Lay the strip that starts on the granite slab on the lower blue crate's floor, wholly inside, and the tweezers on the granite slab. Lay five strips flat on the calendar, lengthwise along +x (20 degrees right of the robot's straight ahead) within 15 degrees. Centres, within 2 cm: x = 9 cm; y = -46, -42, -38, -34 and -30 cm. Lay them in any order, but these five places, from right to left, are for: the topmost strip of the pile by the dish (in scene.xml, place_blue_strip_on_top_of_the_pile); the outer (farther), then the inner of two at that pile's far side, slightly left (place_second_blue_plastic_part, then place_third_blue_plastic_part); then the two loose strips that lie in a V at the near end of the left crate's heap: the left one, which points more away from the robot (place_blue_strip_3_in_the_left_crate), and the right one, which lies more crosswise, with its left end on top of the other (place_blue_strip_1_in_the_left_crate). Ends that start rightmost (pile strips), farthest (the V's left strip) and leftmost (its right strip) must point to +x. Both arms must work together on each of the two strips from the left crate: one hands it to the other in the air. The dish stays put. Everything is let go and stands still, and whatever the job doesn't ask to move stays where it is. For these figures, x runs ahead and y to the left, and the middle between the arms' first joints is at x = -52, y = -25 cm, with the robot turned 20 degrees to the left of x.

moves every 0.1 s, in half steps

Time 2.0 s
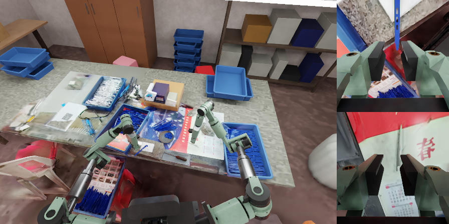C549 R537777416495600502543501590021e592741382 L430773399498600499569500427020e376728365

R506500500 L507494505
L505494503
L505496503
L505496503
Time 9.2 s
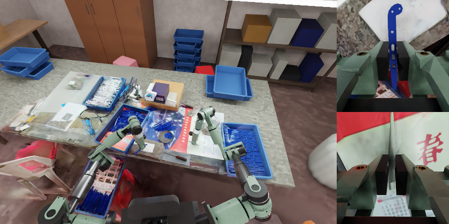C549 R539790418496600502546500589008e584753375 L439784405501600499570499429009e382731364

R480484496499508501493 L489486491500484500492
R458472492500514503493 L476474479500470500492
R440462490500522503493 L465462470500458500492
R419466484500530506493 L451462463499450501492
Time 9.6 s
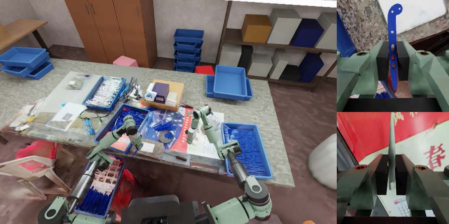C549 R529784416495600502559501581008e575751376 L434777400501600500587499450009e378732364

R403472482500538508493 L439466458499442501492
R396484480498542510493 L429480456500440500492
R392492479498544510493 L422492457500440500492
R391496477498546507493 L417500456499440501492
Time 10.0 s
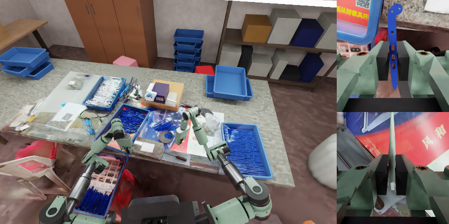C549 R507781412489599503583507556008e558749372 L418773390500600500600500496009e369739360

R388496477498546507493e407496462 L415502456500440500492
R396500480500538508493 L414508459500440500492
R403508479500530506493 L416514460499442499492
R416518481500518503493 L418534471499446499492e417528459
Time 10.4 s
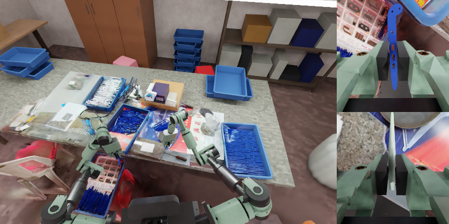C549 R485782408486599506594512531008e542748365 L400775382501600500591499542009e358748353

R426524483500508503493 L418556480499446501492e406526450
R444526488 L418578490499450501492
R457526491 L419596497499454501492
R473522494 L419602500499454501492
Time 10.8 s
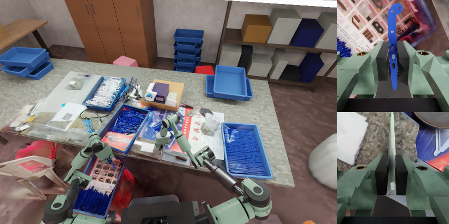C549 R474787406485599506595513528008e535748361 L383792380500600500570500572009e342756339

R486516496 L421604499499454501492
R494512500 L426604499500456500492
R499506499e509500508 L431602498500460500492
R500502500500502500517e511500509 L449600497497472500492
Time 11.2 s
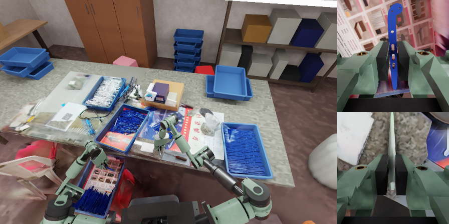C549 R472789405485599506595513528008e535749360 L368814381500600500544500590009e333765323

R501500501500500500517 L466596498497480500492
R501500501500500500515 L482584498500490500492
L495572497
L500552497
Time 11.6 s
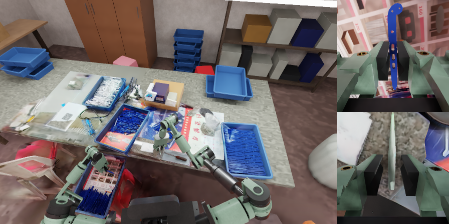C549 R472789405485599506595513528023e536749361 L364829381500600500538500593009e332769316

L500534497
L500518500
L500508500
L500504500500500500516
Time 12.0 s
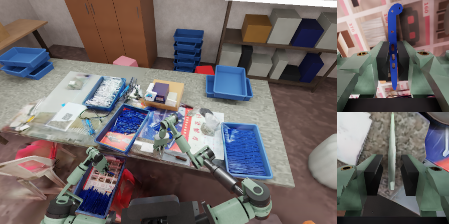C549 R472789405485599506595513528023e536749361 L364834381500600500538500593009e332770314

L500502500500500500516
L500500500500500500514
hold
hold
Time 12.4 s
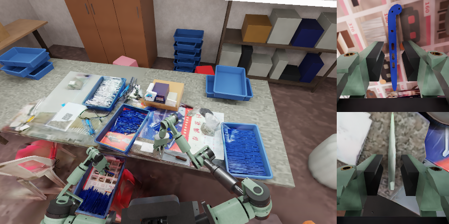C549 R472789405485599506595513528023e536749361 L364834381500600500538500593023e332770314

hold
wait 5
R500494500501500501500 L500488500
R500488500501502504500 L501474501
R504476502502510509500 L500444503
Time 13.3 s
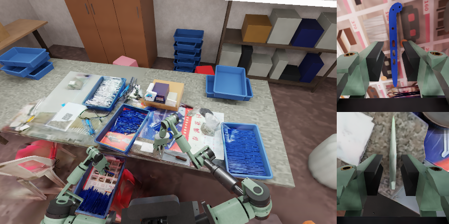C549 R472787406482598508595515526023e536749361 L365831380500600499538501593023e332769316

R508468503504514510500 L501418504
R523470511501522510500 L501396507
R534470517497532511500 L501382507
R548476524492538509500 L505380517503500503500
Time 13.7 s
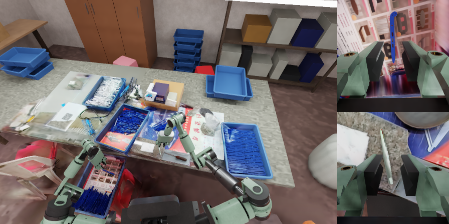C549 R478780408476597511597523506023e540751361 L365808382500600499537501593023e332762326

R557484527491542508500e534508517 L507382523504502504500
R559488527491544508500e536508516 L513388539507504507500
R561486529491544508500 L518394551508504512500
R561488529491544508500 L525400564511504515506
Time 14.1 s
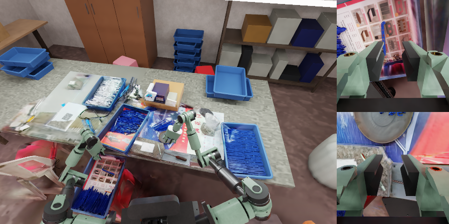C549 R491777415474596512591528471023e546752364 L367785391493600504539499592024e338751342

R559488527491544508500 L530408572513506518506
R559486527491544508500 L538432581513506518512
R559486527491542508500 L545450589513506518509
R554488524491538508500 L554472596513506518513
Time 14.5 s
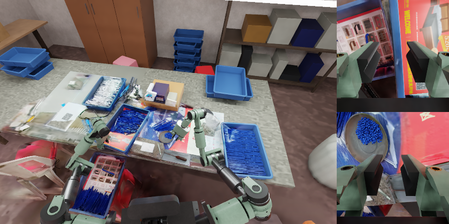C549 R503774421473595514575530441023e550753366 L376772409479597514543496590036e350738356

R547490522493534507500 L562490603513506518509
R532492514496522504500 L564496604512506519514
R518496508497514503500 L564498604512506519510
R508498503497506500500 L564498601513506518509
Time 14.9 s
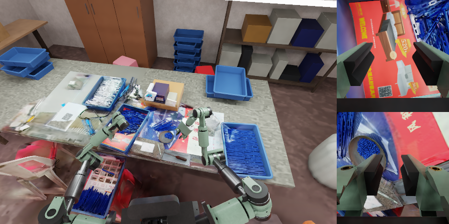C549 R509773423472595515564530429023e552752367 L389772431467591523548495588051e367729364

Re511498506 L563500600513506518505
Re511502503 L557510594513506518500
L553516586512506516500
L544522568509504513500
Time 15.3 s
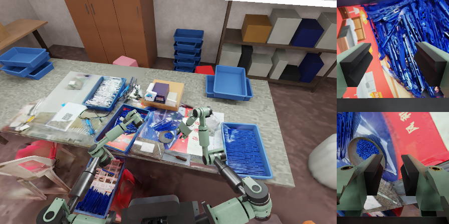C549 R510773424473595515564529429023e553752368 L400775450457584533552494585053e387722367

L537524553507504510500
L524518535504502507500
L516510521504500504500
L508504509
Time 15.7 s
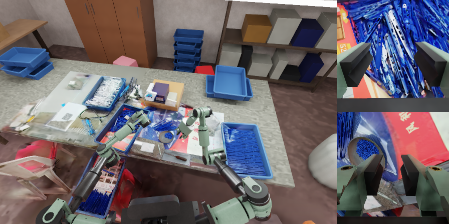C549 R510773424473595515564529429023e553752368 L405779457453581536553493584053e399720366

hold
hold
hold
L496502504500500500491
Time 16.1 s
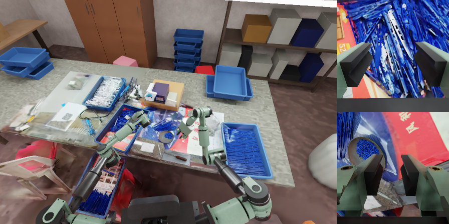C549 R510773424473595515564529429023e553752368 L405779457453581536553493584053e399720366

L490504507500500500491
L481508512500500500484
L474510518500500500492
L469512520500498500485
